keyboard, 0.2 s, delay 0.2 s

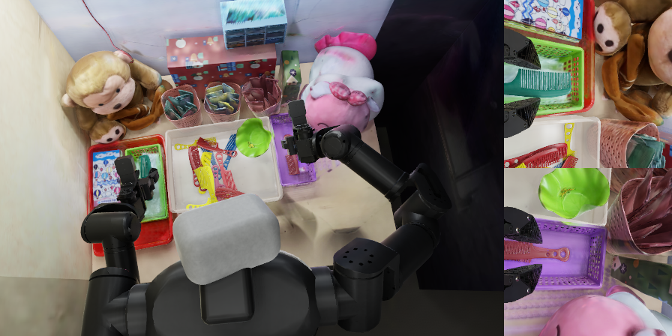R 122 1199 468, -6 91 42, 98 -3 21, 28. L -372 1207 365, -11 75 66, 99 0 16, 39. Camera 1313, -1 95 30, 100 1 0

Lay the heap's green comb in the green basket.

L> f1 x39
